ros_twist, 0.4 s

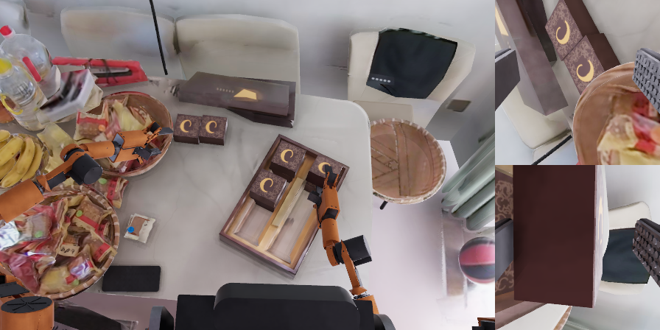R 565 -193 100, 89 -5 -46, 44 -21 87, 71. L 635 290 171, 51 -54 -67, -46 48 -75, 72. Camera -38 48 1364, 45 0 -89, 2 -100 2

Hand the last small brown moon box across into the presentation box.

right_twist: {linear: {x: -0.026, y: 0.001, z: 0.008}, angular: {x: 0.00, y: 0.00, z: 0.00}}
right_gripper: {position: 0.072}
left_twist: {linear: {x: 0.000, y: 0.000, z: 0.000}, angular: {x: 0.00, y: 0.00, z: 0.00}}
left_gripper: {position: 0.073}
